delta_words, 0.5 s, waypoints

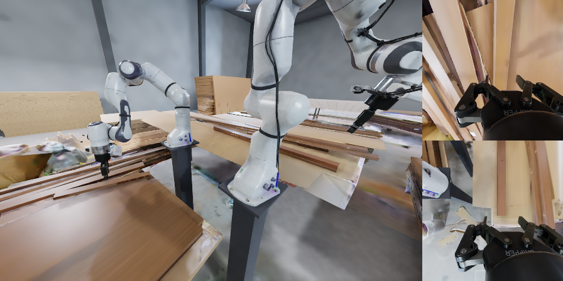R 631 172 584, -21 94 27, 77 -1 63, 87. L -664 530 727, -5 100 -4, 54 -1 -84, 77. Camera 737, 0 36 93, 100 -1 0

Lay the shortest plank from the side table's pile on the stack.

R right 0 tipaway 0 open 1 L left 1 down 31 near 6 tipaway 0 close 1
